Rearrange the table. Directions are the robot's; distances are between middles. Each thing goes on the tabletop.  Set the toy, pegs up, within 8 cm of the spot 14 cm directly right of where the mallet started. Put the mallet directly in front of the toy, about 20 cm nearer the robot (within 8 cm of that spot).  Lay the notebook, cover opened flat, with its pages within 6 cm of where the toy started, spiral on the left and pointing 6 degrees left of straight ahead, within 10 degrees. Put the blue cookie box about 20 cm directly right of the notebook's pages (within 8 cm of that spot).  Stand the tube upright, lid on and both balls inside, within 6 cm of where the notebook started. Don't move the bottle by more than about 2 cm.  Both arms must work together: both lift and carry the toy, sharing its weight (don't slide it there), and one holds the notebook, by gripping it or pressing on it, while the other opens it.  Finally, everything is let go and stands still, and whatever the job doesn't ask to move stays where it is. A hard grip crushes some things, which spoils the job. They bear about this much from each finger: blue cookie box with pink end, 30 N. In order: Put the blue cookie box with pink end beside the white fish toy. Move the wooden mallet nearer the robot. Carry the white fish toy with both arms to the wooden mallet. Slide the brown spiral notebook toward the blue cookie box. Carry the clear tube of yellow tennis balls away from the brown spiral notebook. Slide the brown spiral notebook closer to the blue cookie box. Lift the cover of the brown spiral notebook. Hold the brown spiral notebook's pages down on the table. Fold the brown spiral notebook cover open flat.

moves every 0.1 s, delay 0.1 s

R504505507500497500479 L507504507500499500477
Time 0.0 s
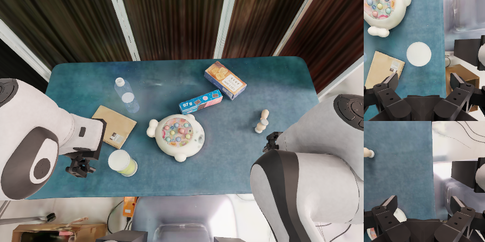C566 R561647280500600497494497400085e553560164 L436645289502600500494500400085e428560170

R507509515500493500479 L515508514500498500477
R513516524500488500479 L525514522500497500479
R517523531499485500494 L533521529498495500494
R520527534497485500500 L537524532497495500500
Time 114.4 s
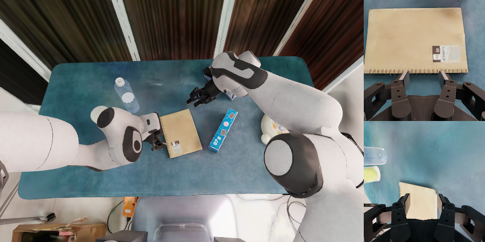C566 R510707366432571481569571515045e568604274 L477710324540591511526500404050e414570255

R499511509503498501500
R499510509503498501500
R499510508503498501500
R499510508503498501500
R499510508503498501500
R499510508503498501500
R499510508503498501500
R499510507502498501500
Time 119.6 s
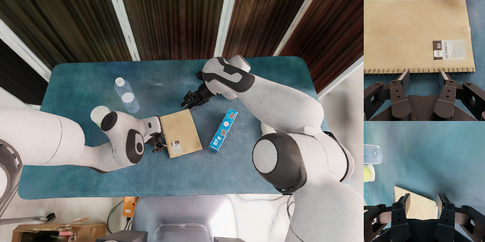C566 R502714366433571479568570521045e565610277 L477717323541591511525500403050e414575261

R489504496
R488504496
R486504495
R485504495
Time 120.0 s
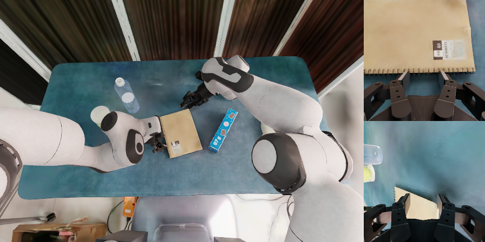C566 R502714366433571480568570521045e564610277 L477717323541591511525500403050e414575261

R487504495
R489504495
R490500495
R491496494
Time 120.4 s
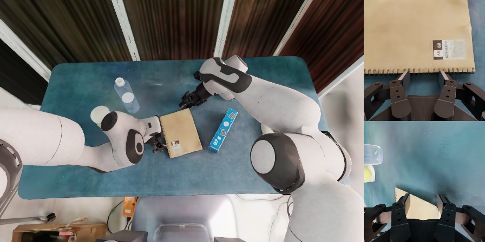C566 R500714366433571480568570521045e563609277 L477717324541591511525500403050e414575261

R492492494
R494488494
R497483492
R498480489
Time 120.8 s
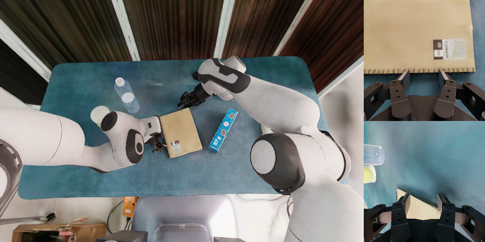C566 R498714366433571480568570521045e563609277 L477717324541591511525500403050e414575261

R497476487
R497472485
R495469485
R493467484498502501500
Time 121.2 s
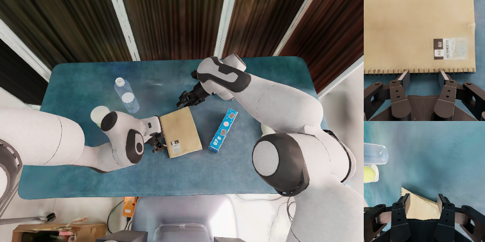C566 R497709365433572480569569522045e563605275 L477717324541591511525500403050e414575261

R491467484498502502500
R490468482498502502500
R489469482497503502500
R488471481497503502500
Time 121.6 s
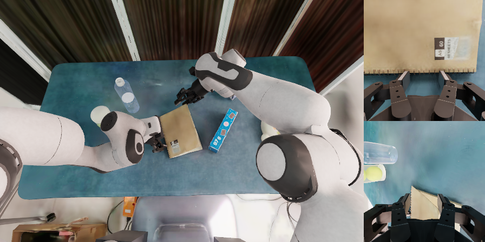C566 R495702364434572481569569523045e563600273 L477717324541591511525501403050e414575261

R491477482497503502500
R491480482497502502500
R491482482496502502500
R490483482496502503500
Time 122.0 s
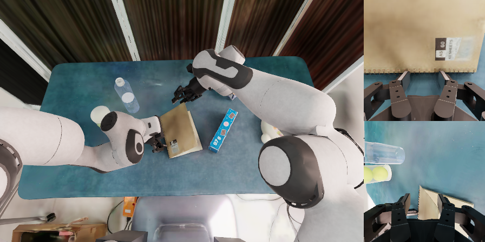C566 R492697363434573482569568523045e562596272 L477717324541591511525501403050e414575261

R491484482496502503500
R491485482496502503500
R490485483496502502500
R490485483496502502500
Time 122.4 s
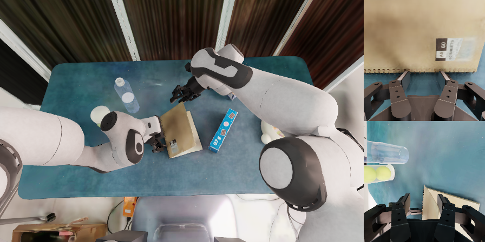C566 R491695362434573481569569523045e562595271 L477717324541591511525501403050e414575261

R490485484496502502500
R492487485496502502500 L502501500
R494490486496502502500 L502501500
R495492486497502502500 L502501500
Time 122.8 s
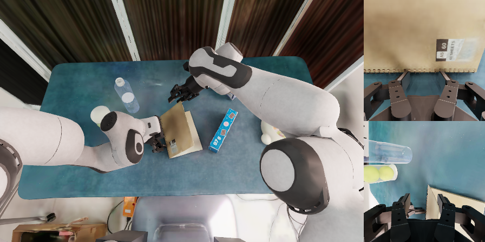C566 R489692361434573481569569523045e562593270 L477717324541591511525501403050e414575261

R496493487497502502500 L502501500
R497492489497503502500 L502501500
R499491492498503502500 L502501500
R500490494498503502500 L502501500
